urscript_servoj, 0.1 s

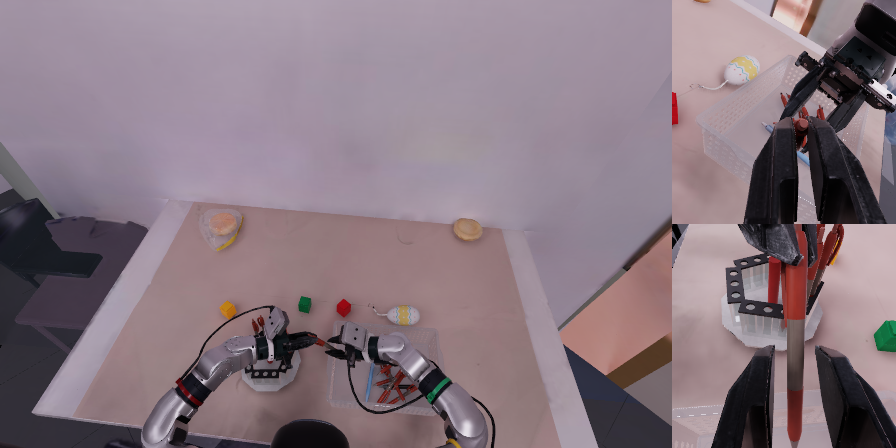R joints -81 -60 70 5 67 11 44, 330 -3 156, 16 89 -44, 99 -13 10, 26. L joints -56 68 -38 -6 -92 30 -28, 330 39 196, 36 -91 -21, -84 -41 36, 8. Camera -46 -31 991, 68 3 -73, 6 -100 1
servoj([-1.4053, -1.0447, 1.2142, 0.0866, 1.1700, 0.1994, 0.7655]) # right
rq_move(177) # right
servoj([-0.9810, 1.1898, -0.6621, -0.1004, -1.6112, 0.5185, -0.4864]) # left
rq_move(232) # left

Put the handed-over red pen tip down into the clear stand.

servoj([-1.4050, -1.0933, 1.2067, 0.0741, 1.1791, 0.1939, 0.8019]) # right
rq_move(255) # left
